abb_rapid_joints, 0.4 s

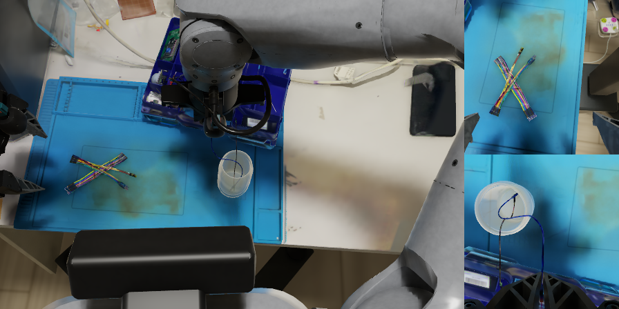R joints 33 -68 -38 -105 14 -21 59, 356 -49 157, 0 0 -100, 1 100 0, 0. L joints 132 5 -123 -121 -36 27 -61, 298 208 153, 3 -45 -89, -100 -5 0, 83. Camera 0 -16 846, 40 -8 -91, -5 -100 7
T_ROB_R: MoveAbsJ [32.5,-67.7,-38.2,-105.3,14.1,-21.2,59.0], vmax, fine, tool0;
T_ROB_R: g_MoveTo 0.4;
T_ROB_L: MoveAbsJ [131.8,5.4,-122.5,-121.2,-36.0,26.8,-61.2], vmax, fine, tool0;
T_ROB_L: g_MoveTo 82.6;

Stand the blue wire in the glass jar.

T_ROB_R: g_MoveTo 22.0;
T_ROB_L: MoveAbsJ [139.6,22.3,-123.4,-121.8,-37.8,24.4,-49.5], vmax, fine, tool0;
T_ROB_L: g_MoveTo 62.2;
